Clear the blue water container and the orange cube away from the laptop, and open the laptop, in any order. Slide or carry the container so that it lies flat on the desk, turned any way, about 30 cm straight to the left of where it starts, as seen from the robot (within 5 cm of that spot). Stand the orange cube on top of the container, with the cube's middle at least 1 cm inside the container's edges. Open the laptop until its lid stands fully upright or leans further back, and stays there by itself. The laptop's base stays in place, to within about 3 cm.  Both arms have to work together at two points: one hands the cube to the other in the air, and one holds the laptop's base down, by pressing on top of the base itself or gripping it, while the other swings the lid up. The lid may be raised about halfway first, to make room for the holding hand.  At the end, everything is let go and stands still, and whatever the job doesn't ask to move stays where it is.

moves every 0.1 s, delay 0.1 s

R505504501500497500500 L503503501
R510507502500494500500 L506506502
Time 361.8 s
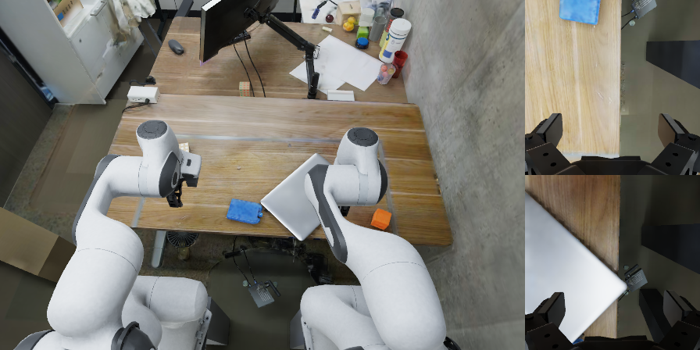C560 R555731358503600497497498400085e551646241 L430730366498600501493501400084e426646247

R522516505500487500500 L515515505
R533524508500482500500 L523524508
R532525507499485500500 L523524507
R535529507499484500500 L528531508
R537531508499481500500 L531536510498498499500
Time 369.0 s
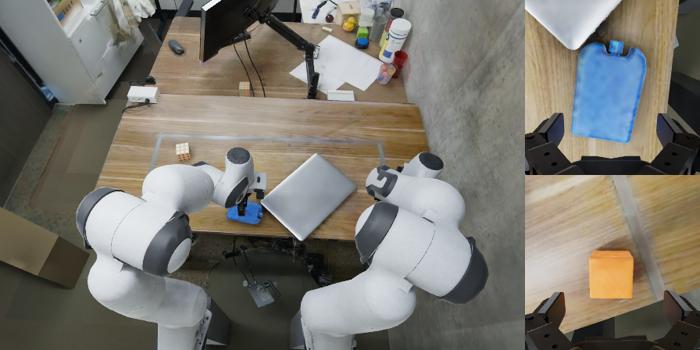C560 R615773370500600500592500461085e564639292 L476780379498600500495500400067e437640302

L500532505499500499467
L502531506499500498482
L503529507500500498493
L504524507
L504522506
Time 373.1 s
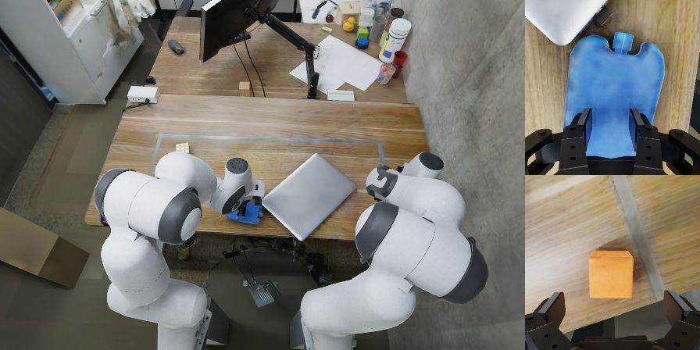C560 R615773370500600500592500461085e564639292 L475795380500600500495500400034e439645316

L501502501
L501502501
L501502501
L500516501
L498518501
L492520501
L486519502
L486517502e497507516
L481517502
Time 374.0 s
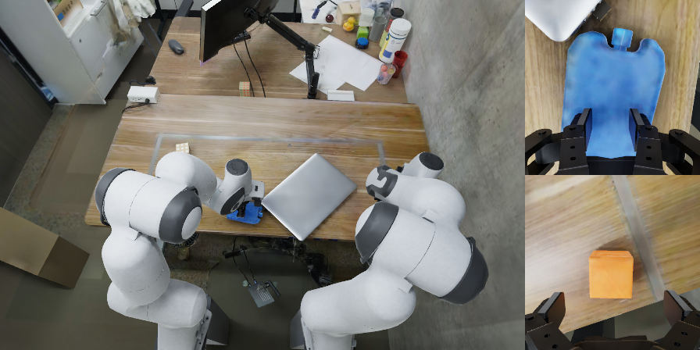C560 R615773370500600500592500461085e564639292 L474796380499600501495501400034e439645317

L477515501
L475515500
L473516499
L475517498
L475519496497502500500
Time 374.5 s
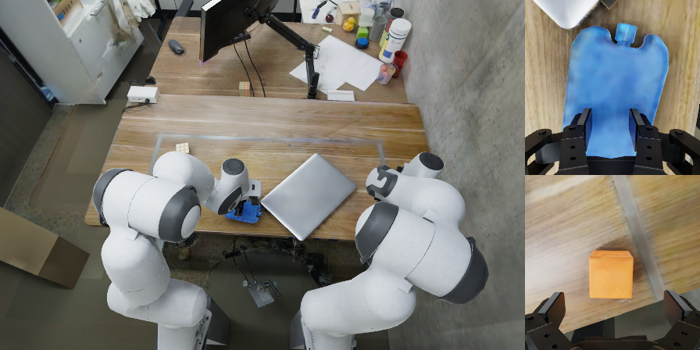C560 R615773370500600500592500461085e564639292 L471796382500600502497502400034e438645317

L476517495497502500500
L475517495497502500500
L476517495497502500500
L479516495497503499500
L483515495497502499500
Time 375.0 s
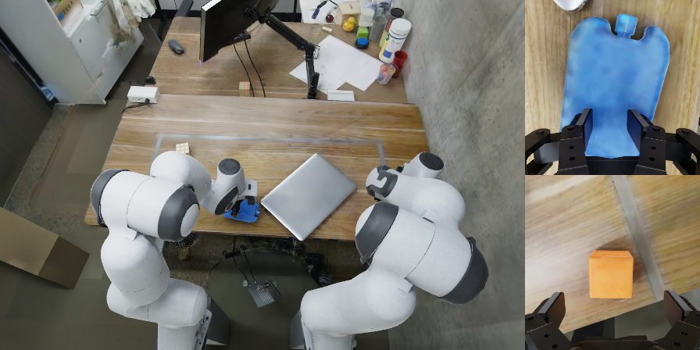C560 R615773370500600500592500461085e564639292 L468796382499600503498503400034e437645317

L485516494497502499500
L487517494497502500500
L500500500500500500500
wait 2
L500500499
hold
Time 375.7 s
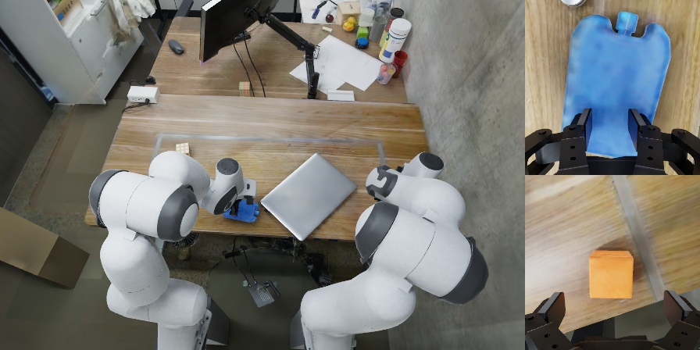C560 R615773370500600500592500461085e564639292 L468795383499600503497503400034e437645317

L500502498
L500501498
L500501498
L500501498
L500501498
L500501498
L500501498
L500501498
L500501498
L500502498
L500504498
L500507499499501500500
L500510499498501499500
L500513499
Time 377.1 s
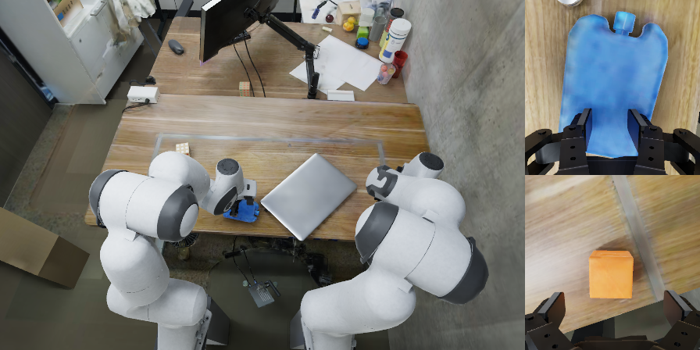C560 R615773370500600500592500461085e564639292 L468796382499600502497502400034e437645317

L500516500498501499500
L498519499497502499500
L497521499497502499500
L488523498497502499500
L479525498496502499500
L470526497496502499500
L460526497497502499500
L453528495496501499500e486510522
L448529495497502499500
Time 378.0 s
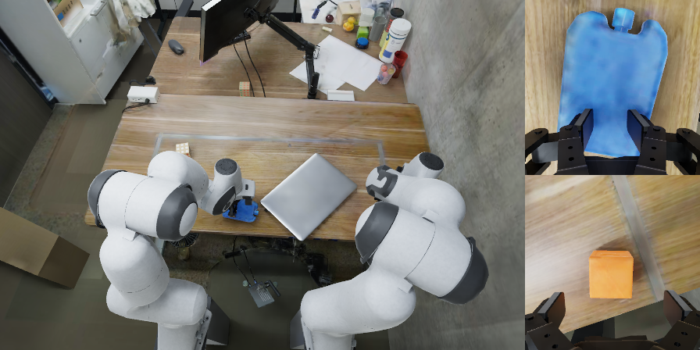C560 R615773370500600500592500461085e564639292 L465796382499600502497502400034e436645317

L451531495497502499500e486512526
L447532496497502499500
L456532496497501499500
L471527501
L482522506501503499500
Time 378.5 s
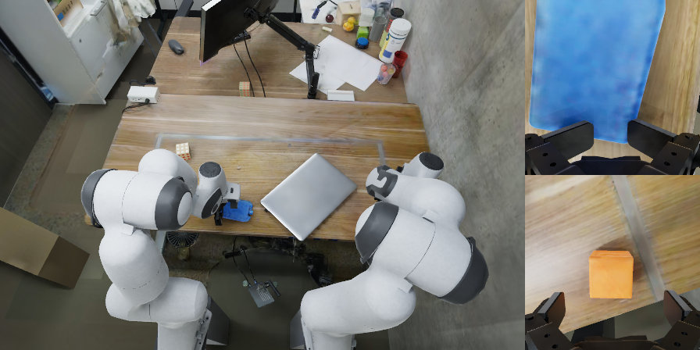C560 R615773370500600500592500461085e564639292 L451803379499600498498498400034e433646320

L486519508501503499500e495512522
L484521508501503499500
L481522508
L478523507
L478526506
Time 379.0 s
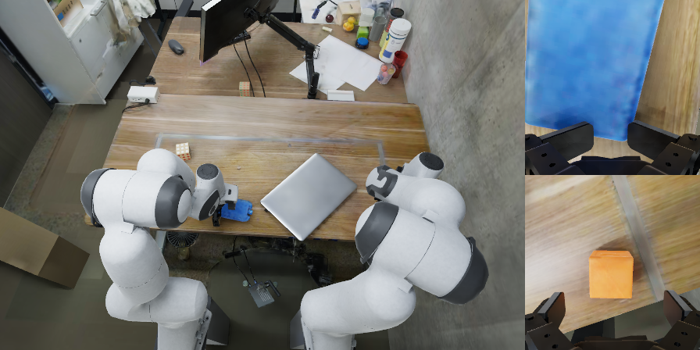C560 R615773370500600500592500461085e564639292 L450803380499600500497500400034e432646321

L479525505
L481527504
L482527504
L482527504
L500500500500500500500
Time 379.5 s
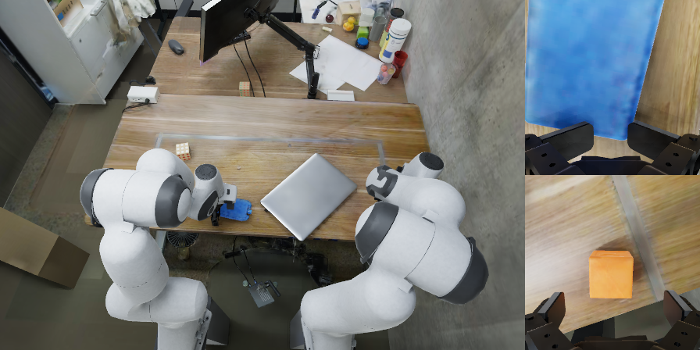C560 R615773370500600500592500461085e564639292 L450803380499600501497501400034e432646320

hold
L500499500
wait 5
L500494500
L500490500
L500477500
L500466502
L504457503
L507452504503503499500
L520458504503506499540
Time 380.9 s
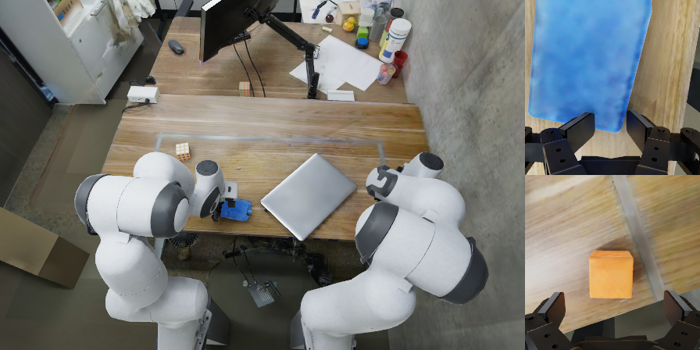C560 R615773370500600500592500461085e564639292 L451795379499600499498499400034e433643313

L530465503503508499540
L535474503502508499540
L541480502501508498536
L546483504501508498524
L550483506501508498512
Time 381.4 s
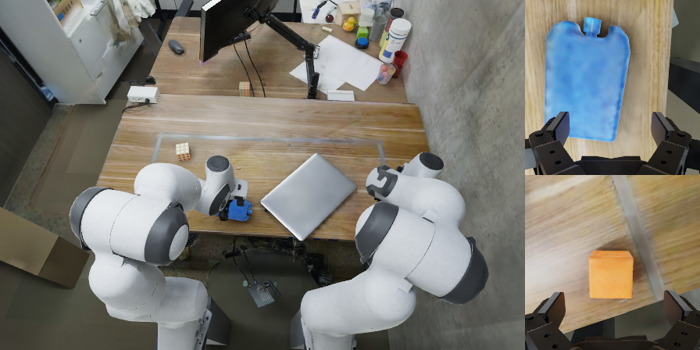C560 R615773370500600500592500461085e564639292 L464787376498600499488499401084e435640303

L539485509501505498500
L538485509501504498500
L535486510501503498500
L534487509501503498500
L533488509501503497500
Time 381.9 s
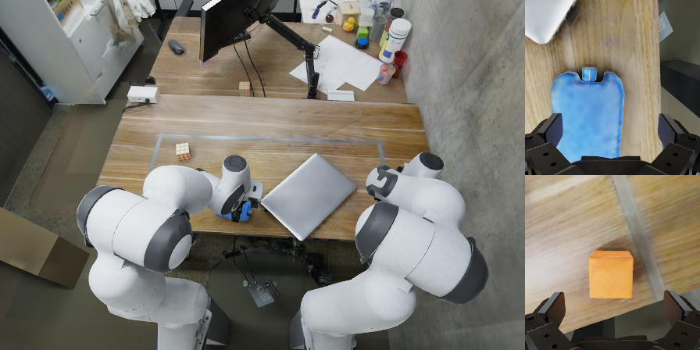C560 R615773370500600500592500461085e564639292 L475784375497600499482499402084e437640302

L530489509501503497500
L525491509501502497500
L522492510
L520493509
L520493509500501498500
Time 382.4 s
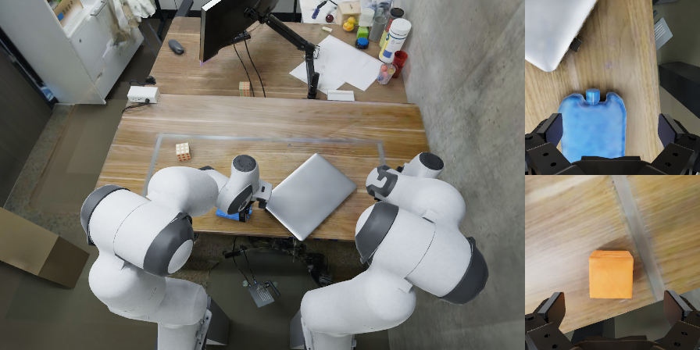C560 R615773370500600500592500461085e564639292 L481782374498600500479499402084e438640302

L521493509
L521494510
L520494510
L516496510
L514497510
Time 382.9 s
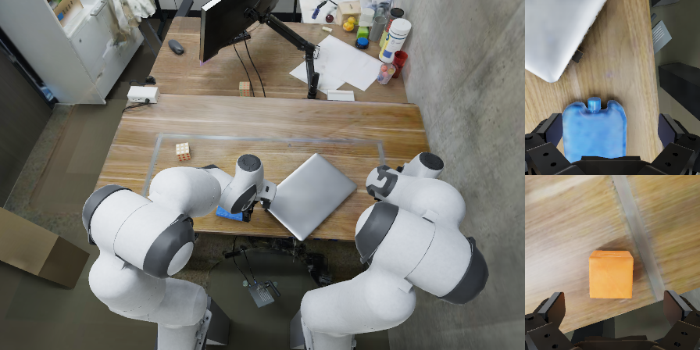C560 R615773370500600500592500461085e564639292 L484781374498600500478499403084e439640302

L512497510
L512497510
L512497510
L512497510
L510498509
L507501506
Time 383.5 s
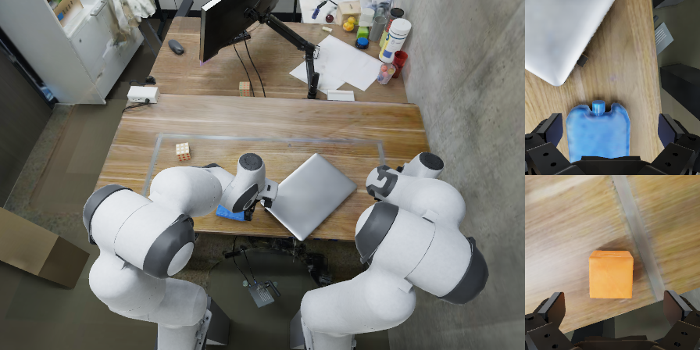C560 R615773370500600500592500461085e564639292 L486780375498600501477500403084e439640302

L504502504
L501503502
L499501501
hold
L498498500
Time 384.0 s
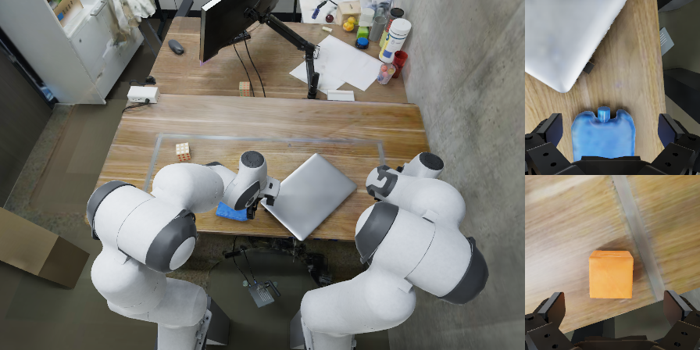C560 R615773370500600500592500461085e564639292 L487781376499600499478499402084e439641304

L499498499
L499498499
L499498499
L499498500
L498498500
L498498500
L498498500
L499498500
L499498500
L499498500
L499498500
L499499499
hold
L499500498
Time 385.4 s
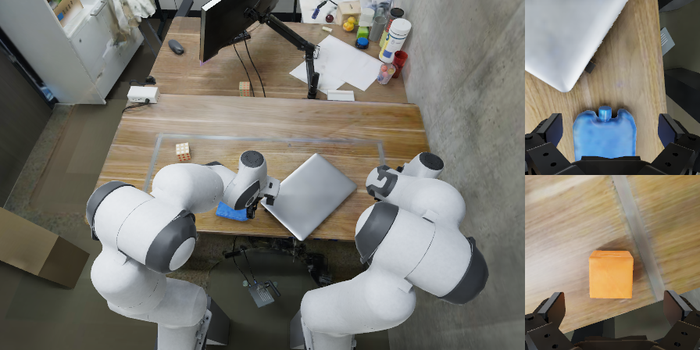C560 R615773370500600500592500461085e564639292 L488780377500600500478500402084e439641304

L499501498
L499501498
L499504498
L499507499
L500515501500500500460
L502523502500500500460
L502531503500500500460
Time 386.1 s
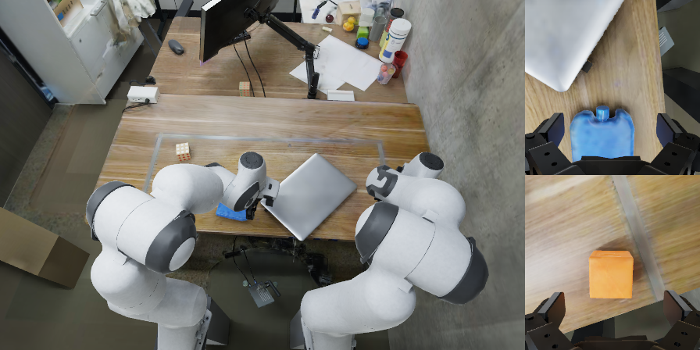C560 R615773370500600500592500461085e564639292 L487781376500600500478500403066e439641305

L504538505500499500471
L505540505499498500486
L506539504
L507536504
L507533505
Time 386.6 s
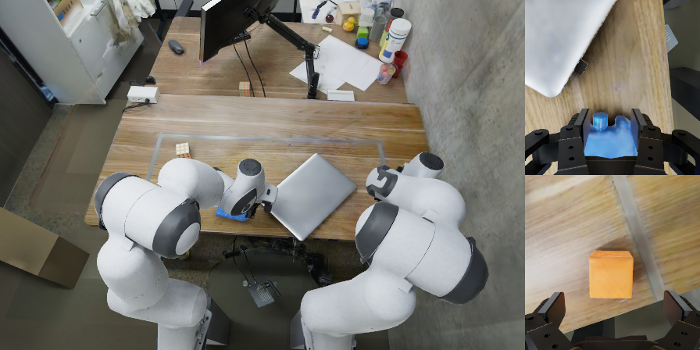C560 R615773370500600500592500461085e564639292 L486791375500600500477500403037e440643312

L506528507
L506525509
L502519512
L499515514
L494513516500496500500
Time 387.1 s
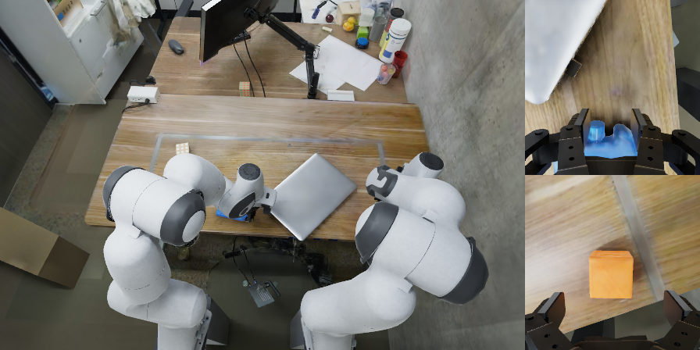C560 R615773370500600500592500461085e564639292 L485796376500600500477500403037e441646317

L491511518500494500500
L485511520500488500500
L478512520499482500500
L471512518499481500500
L467511515499483500500
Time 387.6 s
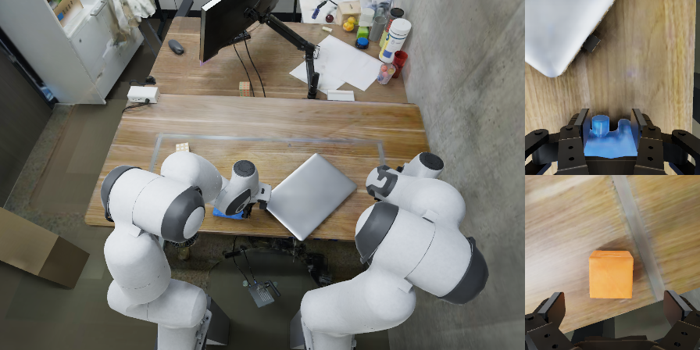C560 R615773370500600500592500461085e564639292 L479796381500600501489501401037e440646318

L463511509498487500500
L460511504498491500500
L459510499498494500500
L500500500500500500500
L500500500
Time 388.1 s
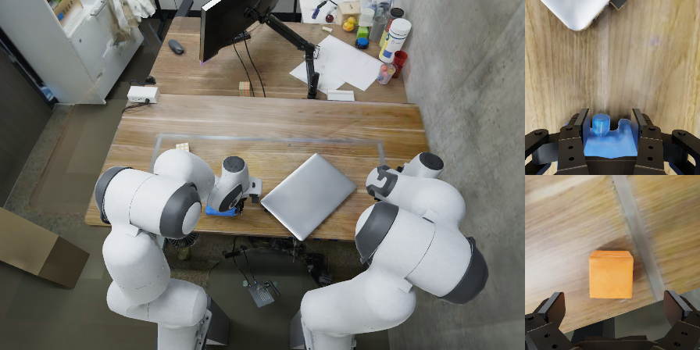C560 R615773370500600500592500461085e564639292 L471796384500600502497502400037e438646319

L507500499
L506501499
L504501499
L503501500
L503501500
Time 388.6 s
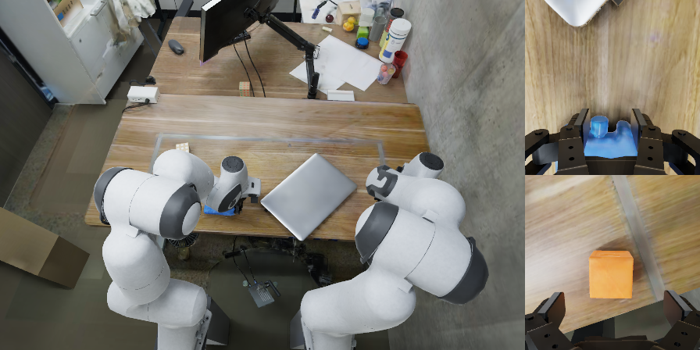C560 R615773370500600500592500461085e564639292 L472796384500600502496502400037e438646318

L503501500
L502501500
hold
hold
L499501501
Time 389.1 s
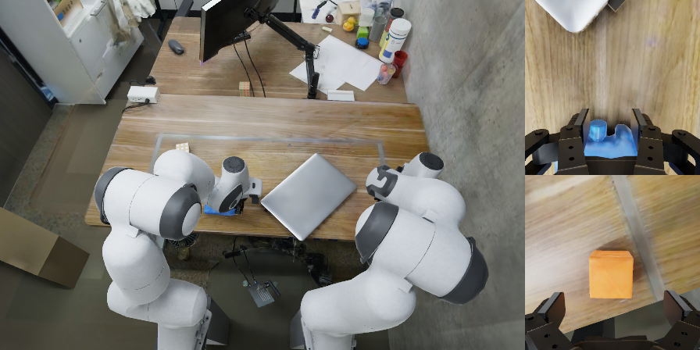C560 R615773370500600500592500461085e564639292 L473796383500600502495502400037e438646318

L499501502
L499502504
L500502507498501500500
L501504509
L502506511498503500500
L503508510498504500500
L503512508498504499500
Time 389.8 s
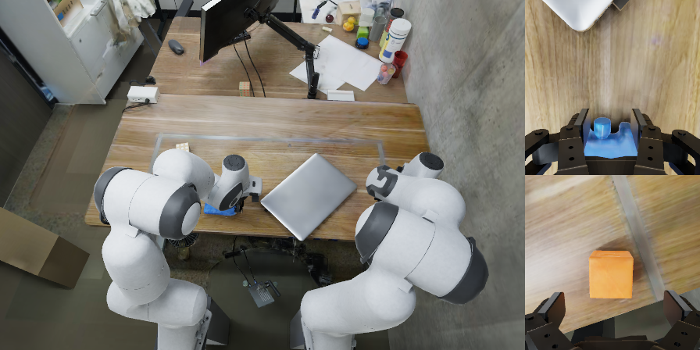C560 R615773370500600500592500461085e564639292 L473795385499600501495501400037e438646319

L502515506498503499500
L502514505498503499500
L501512505
L501509506
L501508506
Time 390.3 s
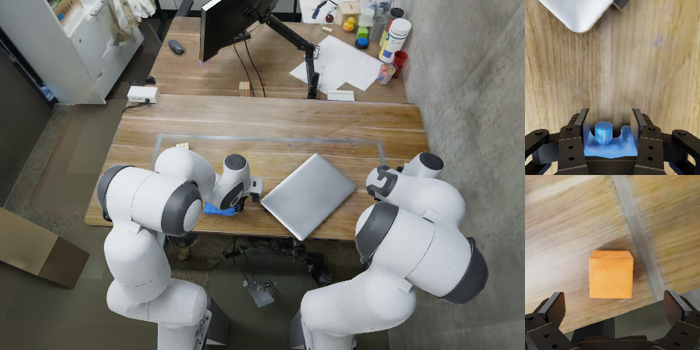C560 R615773370500600500592500461085e564639292 L473797385499600500494500400037e438647321

L501507506
L501507506
L501507505
L501506504
L501504502
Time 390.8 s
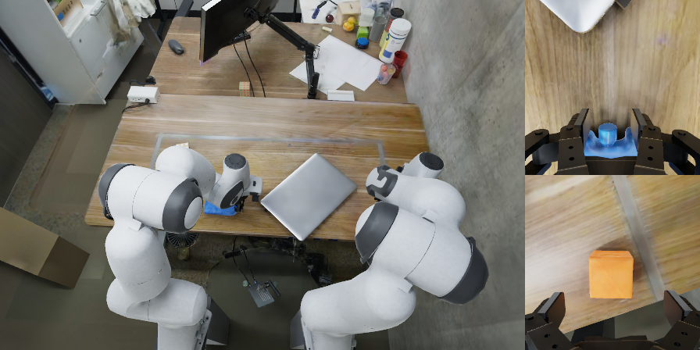C560 R615773370500600500592500461085e564639292 L473799386499600499492499400037e438648322

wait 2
L500497499
L500497499
L500497499
L500497499
L500497499
L500497499
L500497499
L499497499
L499497499
L499497499
L499498499
